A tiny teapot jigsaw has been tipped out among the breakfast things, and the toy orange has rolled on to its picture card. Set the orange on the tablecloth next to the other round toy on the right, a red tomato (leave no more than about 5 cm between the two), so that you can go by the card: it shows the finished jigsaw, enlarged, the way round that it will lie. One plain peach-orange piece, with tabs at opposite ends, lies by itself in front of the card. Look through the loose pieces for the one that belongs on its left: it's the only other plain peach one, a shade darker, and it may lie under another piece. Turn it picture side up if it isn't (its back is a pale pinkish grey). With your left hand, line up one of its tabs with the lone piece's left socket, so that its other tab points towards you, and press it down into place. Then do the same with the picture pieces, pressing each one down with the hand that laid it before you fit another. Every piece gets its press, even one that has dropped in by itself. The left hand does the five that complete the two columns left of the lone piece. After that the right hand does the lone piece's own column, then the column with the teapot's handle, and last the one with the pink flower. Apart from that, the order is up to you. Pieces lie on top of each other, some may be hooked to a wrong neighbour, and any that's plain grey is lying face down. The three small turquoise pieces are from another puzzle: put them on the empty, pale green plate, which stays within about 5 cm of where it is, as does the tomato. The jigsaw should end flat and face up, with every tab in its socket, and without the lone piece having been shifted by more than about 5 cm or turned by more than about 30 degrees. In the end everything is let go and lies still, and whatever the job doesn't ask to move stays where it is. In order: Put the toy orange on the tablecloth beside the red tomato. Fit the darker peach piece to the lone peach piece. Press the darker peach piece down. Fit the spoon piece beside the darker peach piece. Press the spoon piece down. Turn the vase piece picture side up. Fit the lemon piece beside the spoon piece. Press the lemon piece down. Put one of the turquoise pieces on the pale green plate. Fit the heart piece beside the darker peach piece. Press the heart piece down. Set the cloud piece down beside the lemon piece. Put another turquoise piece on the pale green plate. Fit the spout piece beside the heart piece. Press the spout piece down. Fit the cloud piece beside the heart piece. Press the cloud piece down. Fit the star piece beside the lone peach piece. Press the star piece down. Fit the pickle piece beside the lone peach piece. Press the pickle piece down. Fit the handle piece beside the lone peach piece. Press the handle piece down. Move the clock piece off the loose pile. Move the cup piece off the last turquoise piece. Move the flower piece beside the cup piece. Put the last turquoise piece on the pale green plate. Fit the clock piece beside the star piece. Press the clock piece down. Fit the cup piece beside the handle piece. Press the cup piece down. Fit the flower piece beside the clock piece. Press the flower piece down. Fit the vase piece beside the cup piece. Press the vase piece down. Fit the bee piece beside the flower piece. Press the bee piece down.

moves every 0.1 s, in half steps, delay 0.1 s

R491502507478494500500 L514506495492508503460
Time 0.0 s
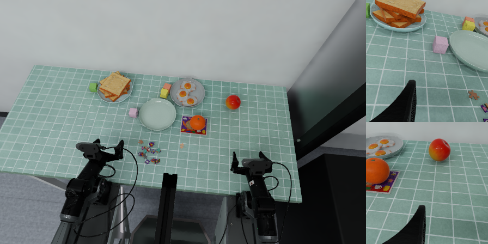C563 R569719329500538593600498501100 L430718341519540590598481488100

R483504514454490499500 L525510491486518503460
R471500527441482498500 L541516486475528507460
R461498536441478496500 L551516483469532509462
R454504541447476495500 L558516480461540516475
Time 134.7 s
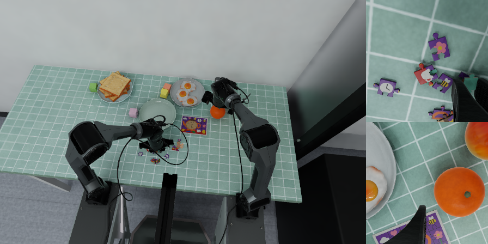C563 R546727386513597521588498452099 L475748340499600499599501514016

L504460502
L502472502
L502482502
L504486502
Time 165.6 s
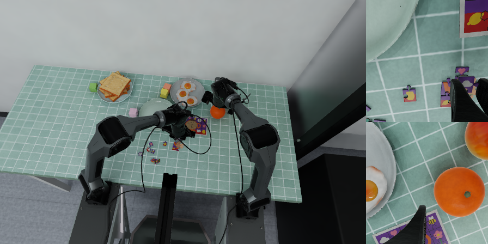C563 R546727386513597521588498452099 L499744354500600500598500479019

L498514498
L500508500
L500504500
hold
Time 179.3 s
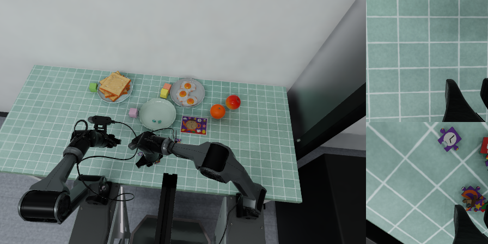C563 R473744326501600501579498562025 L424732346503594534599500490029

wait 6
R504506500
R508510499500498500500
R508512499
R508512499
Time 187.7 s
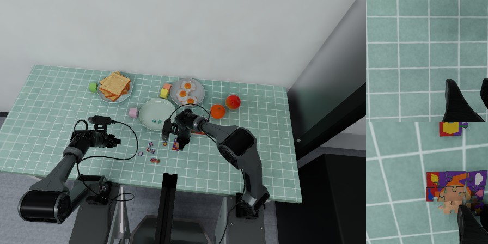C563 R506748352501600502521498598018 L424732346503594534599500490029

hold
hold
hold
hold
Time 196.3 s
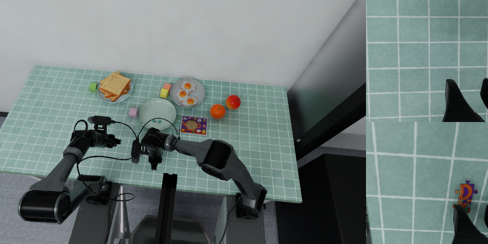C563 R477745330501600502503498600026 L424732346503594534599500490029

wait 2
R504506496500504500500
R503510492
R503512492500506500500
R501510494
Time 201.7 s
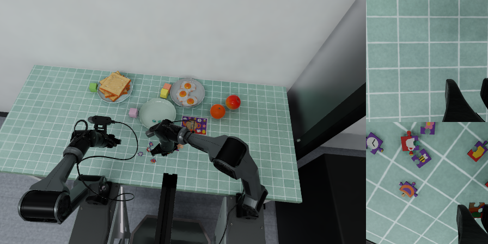C563 R490740336503600499591498542019 L424732346503594534599500490029

R543512532500598502500
R535514527500578502500
R530514523502564502500
R524518516502538502500
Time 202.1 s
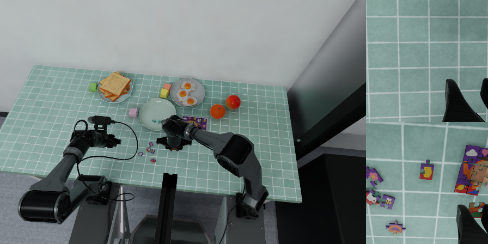C563 R496741340502600498600497496019 L424732346503594534599500490029

R519522508502520502500
R517524504502508500500
R517522504
R513516505
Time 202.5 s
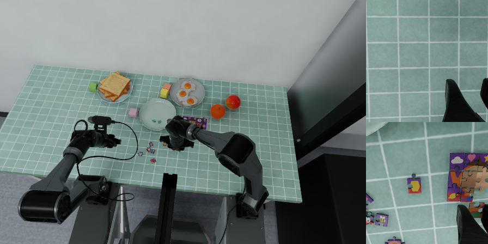C563 R498743341502600498598498481019 L424732346503594534599500490029

R511512505
R507508505
R507506505
R507506505
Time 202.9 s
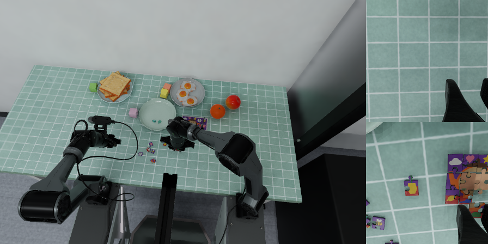C563 R499744341502600499598498481019 L424732346503594534599500490029

R507506505
R506506503
R504504502
hold
hold
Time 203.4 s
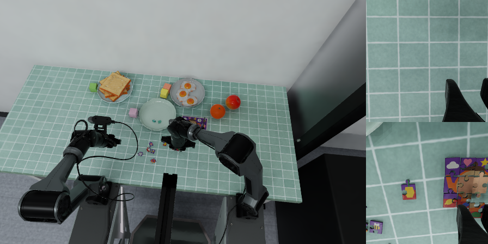C563 R500745341502600499598498480019 L424732346503594534599500490029

hold
R504506502
R506510501500502500500
R506510501
R506510499
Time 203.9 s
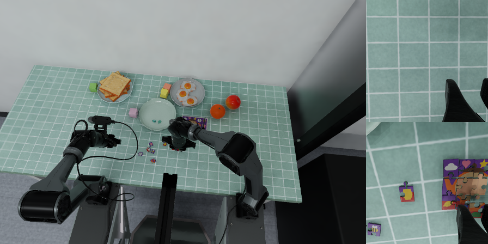C563 R500746341502600499598498479019 L424732346503594534599500490029

R506512499
R506512499
R508514499
R506510499
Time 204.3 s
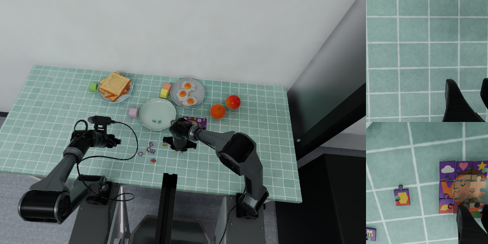C563 R501747341502600499598498479019 L424732346503594534599500490029

R502506500
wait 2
R500498500
R500496500
R490486501
R482478500
R486484501
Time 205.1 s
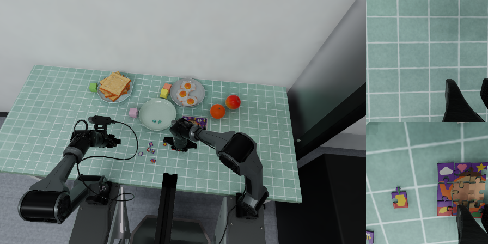C563 R502748341502600499598498478019 L424732346503594534599500490029

R496498496
R503508494
R505512493
R507514493
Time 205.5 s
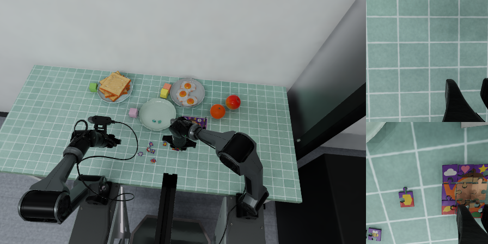C563 R501746343501600500598499478019 L424732346503594534599500490029

R505514493
R504510496
R502508498
R500504498
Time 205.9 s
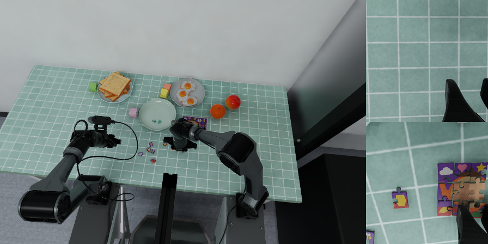C563 R502748342502600499598498478019 L424732346503594534599500490029

hold
R500504498
R500504498
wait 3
R500502500498500500505
R500502500498500500505
hold
hold
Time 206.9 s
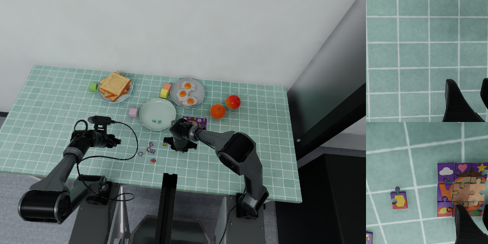C563 R502748341502600499598498479023 L424732346503594534599500490029

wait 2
R500494500
R498488500
R502486496
R505482493
R505484493
R503486494
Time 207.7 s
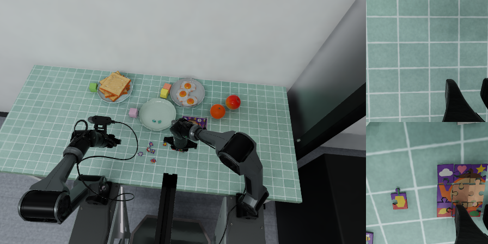C563 R502747342501600499598498479023 L424732346503594534599500490029

R505490493
R505492493
R505492493
R505492493
R504494496
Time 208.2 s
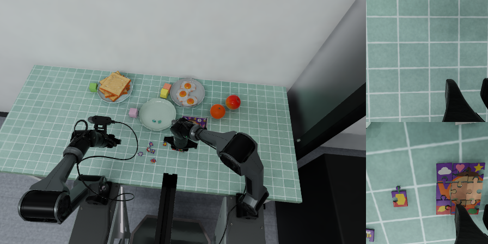C563 R502747342501600500598499478023 L424732346503594534599500490029

R502496498
hold
hold
hold
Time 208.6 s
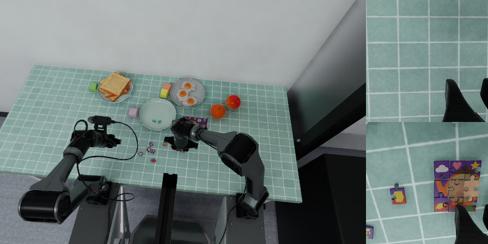C563 R503746341501600499598498478023 L424732346503594534599500490029

R500504500500500500476
R498508500500500500476
R498510500500500500489
R498514500
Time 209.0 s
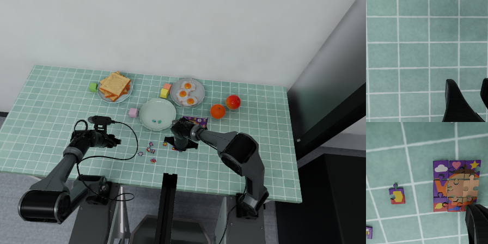C563 R503746341502600499598498478000 L424732346503594534599500490029

R498516500
R498520500
R496522500
R496526502
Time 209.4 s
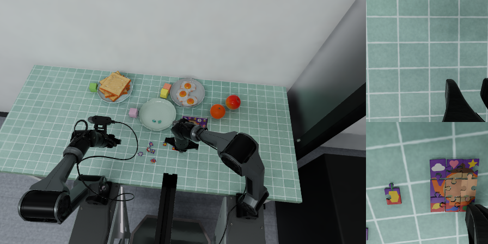C563 R503747340502600499598498478000 L424732346503594534599500490029

R498528500
R496524502
R496520502
R496518502
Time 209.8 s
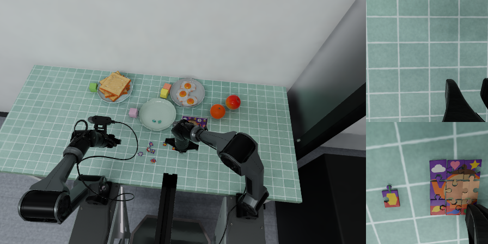C563 R503748340502600499598498478000 L424732346503594534599500490029

R496518502
R496518502
R496518502
R496518500
R496518502
R496518502
R496518500
R496518500
R496518502
R496518500
R496518500
R498508500
R500498500
R500486500
R500476500
R511460491
R519444484
R517454486
R511474491
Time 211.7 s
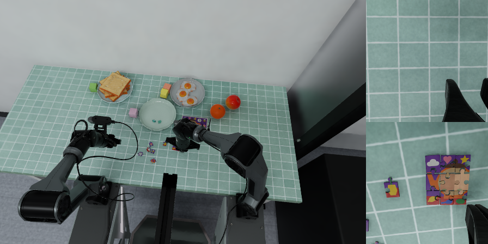C563 R504744340501600499598499478000 L424732346503594534599500490029

R506490495
R504494498
R502494498
R502494498
R502494498
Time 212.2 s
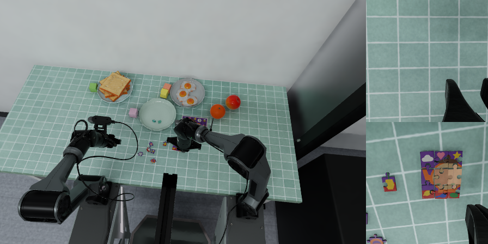C563 R506741338501600499598498478000 L424732346503594534599500490029

R500496500
hold
hold
hold
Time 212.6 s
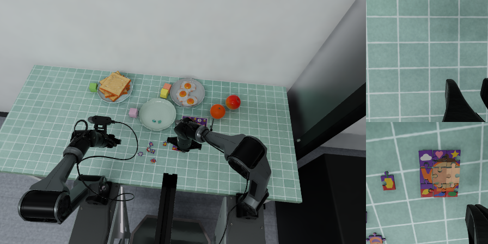C563 R506741338502600499598498478000 L424732346503594534599500490029

R488496499502486502532
R476494496502472500532
R457494492502448500523
R441494490502432500505
R428500487500416498500
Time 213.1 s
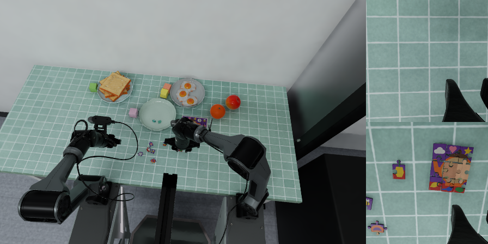C563 R502739338501600500600499495031 L424732346504594534599500490029

R422504484500406496500
R418506482502398496500
R416508480502394498500
R414510480502392498500
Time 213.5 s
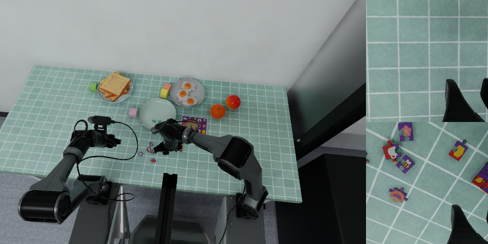C563 R491739336501600501589498545031 L424732346504594534599500490029

R414512482502394498500
R422512484502402498500
R430514483502412498500
R442514486500428498500
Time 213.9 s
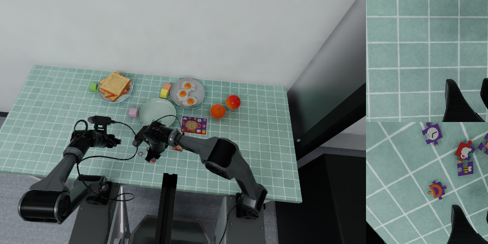C563 R479740334501600502556498583031 L424732346504594534599500490029

R452516487500442500500
R473520487500464500500
R486524485500482500500
R495524486500494500500
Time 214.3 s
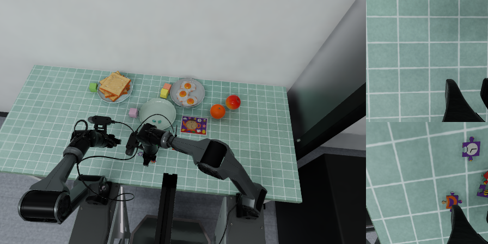C563 R472742333501600502524498597031 L424732346504594534599500490029

R499526486
R495522490
R491516495
R490512497
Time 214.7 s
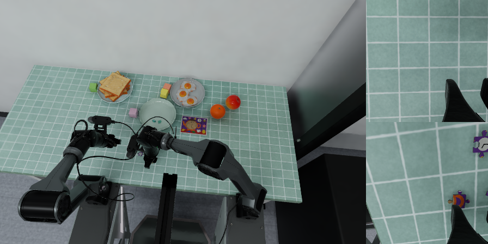C563 R473744331502600501522498598031 L424732346504594534599500490029

R492510497
R492510497
R492512497
R494510497
R498508496
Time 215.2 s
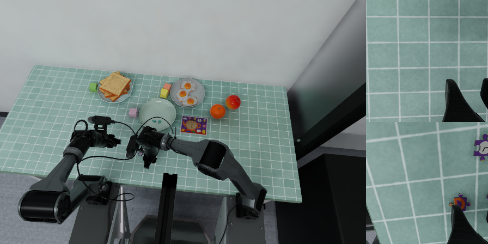C563 R472745331501600502521498598031 L424732346504594534599500490029

R500504498
hold
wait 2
R502506496
R501510492500498500500
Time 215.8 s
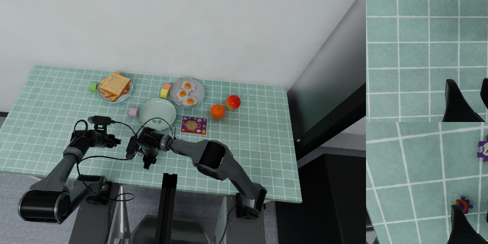C563 R472745331501600502521498598031 L424732346504594534599500490029

R501512492
R501512492
R503512494
R503512494
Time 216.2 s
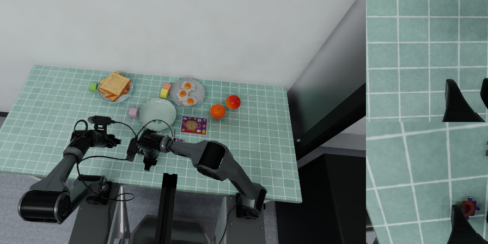C563 R472747329501600502521498598031 L424732346504594534599500490029

R503510494
R502506496
hold
hold
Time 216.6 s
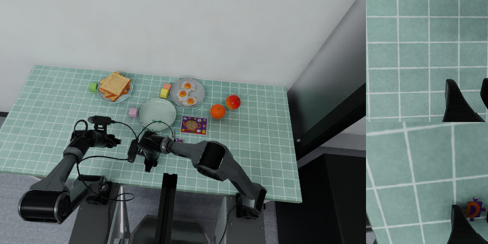C563 R473749329501600502521498598031 L424732346504594534599500490029

hold
R500502498500500500491
R500502498500500500491
R500502500500500500495
hold
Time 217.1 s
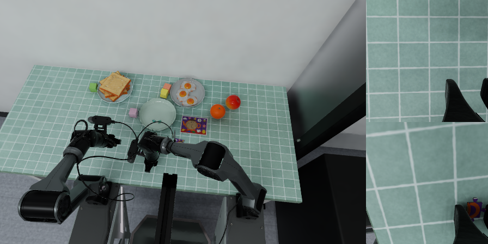C563 R473749328501600502521498598025 L424732346504594534599500490029

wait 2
R502496500
R502492500
R502482500
R502472500
R502460500
R500448500
R496452502
R494460503
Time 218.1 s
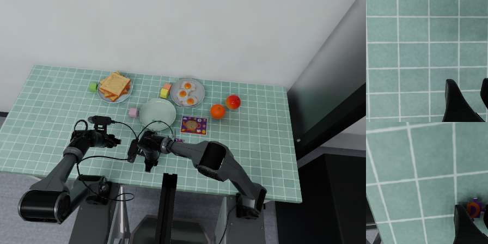C563 R473747328502600501521498598025 L424732346504594534599500490029

R496472502
R496474502
R496474502
R496476502
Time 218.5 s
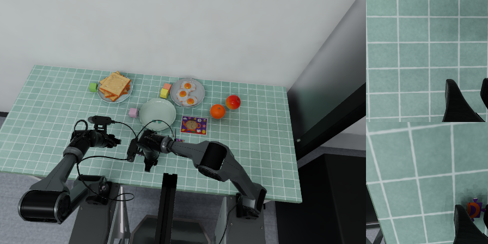C563 R473745328502600501521498598025 L424732346504594534599500490029

R496480502
R496488502
R498494502
hold
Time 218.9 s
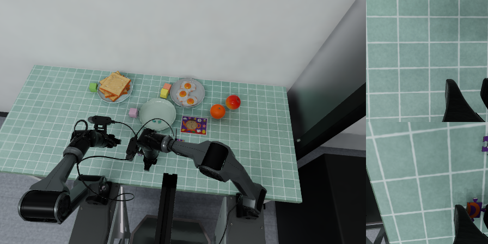C563 R473743328501600502521498598025 L424732346504594534599500490029

hold
hold
R511496507500514500500
R519492512500528500500
R536492519500550500500
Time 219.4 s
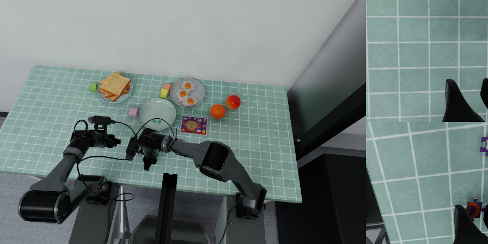C563 R473742328500600502523498597025 L424732346504594534599500490029

R553496529498566498500
R566500540498584498500
R573502545498596498500
R575504547498604500500
